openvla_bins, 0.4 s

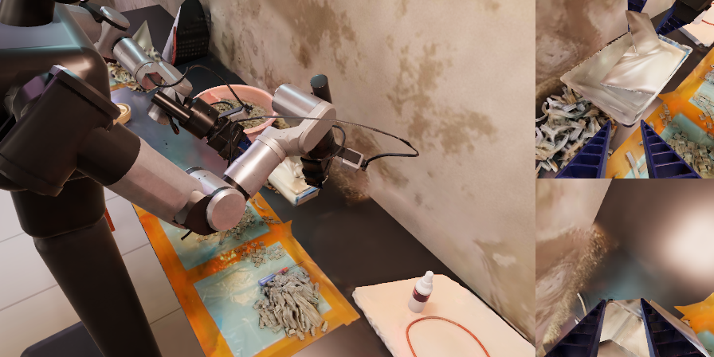R 144 4 1046, 32 50 81, -38 85 -37, 43. L -25 -46 1101, 81 54 23, -22 64 -73, 37. Camera 839, 0 -73 -68

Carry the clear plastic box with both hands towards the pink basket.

93 111 146 129 125 123 104 92 114 143 127 123 124 89
